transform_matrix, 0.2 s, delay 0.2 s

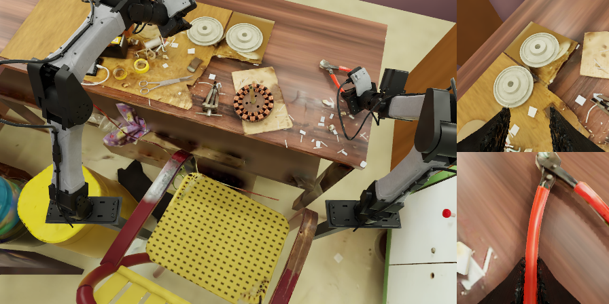R 400 -404 17, 63 34 -70, 54 -84 8, 12. L 524 121 207, 47 -59 -66, -88 -39 -27, 40. Camera -157 -10 888, 36 0 -93, 1 -100 1
right matrix: 0.557 0.538 0.632 0.400 0.427 -0.839 0.338 -0.404 0.712 0.081 -0.697 0.017; gripper: 0.012
left matrix: 0.102 -0.879 0.466 0.524 -0.709 -0.393 -0.586 0.121 0.698 -0.270 -0.663 0.207; gripper: 0.040

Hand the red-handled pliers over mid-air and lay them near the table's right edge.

right matrix: 0.566 0.534 0.628 0.399 0.422 -0.842 0.335 -0.403 0.708 0.075 -0.702 0.017; gripper: 0.037
left gripper: 0.041
